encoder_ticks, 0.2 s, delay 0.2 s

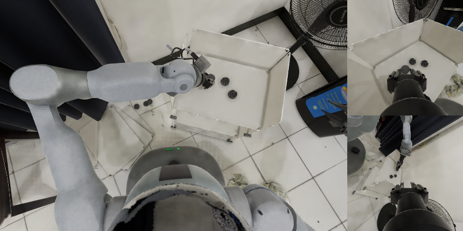R joints -128 40 144 112 46 15 -85, 257 -431 776, 74 51 -45, 56 -9 82, 30. L joints -44 -70 73 -103 -127 36 -33, 476 -170 530, 36 -50 -79, -81 -58 0, 39. Camera 136 5 1243, 24 -1 -97, -4 -100 0
591,2507,3691,3320,2573,2221,1081,30,1550,1254,2878,878,606,2462,1670,39

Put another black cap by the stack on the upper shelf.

591,2507,3691,3320,2573,2221,1081,30,1533,1212,2953,929,604,2411,1705,53
